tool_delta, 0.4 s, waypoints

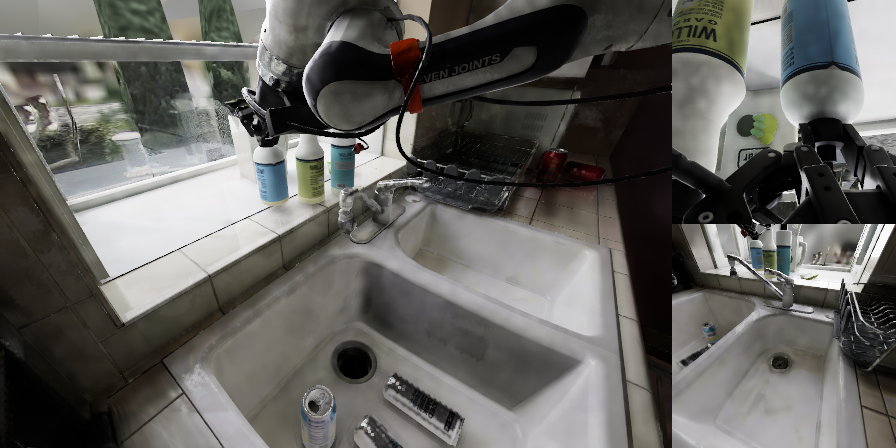R -142 143 569, -38 73 56, -83 0 -56, 27. Camera 400, 0 52 85, 100 0 0

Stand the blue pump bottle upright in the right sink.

R464494422499502499479
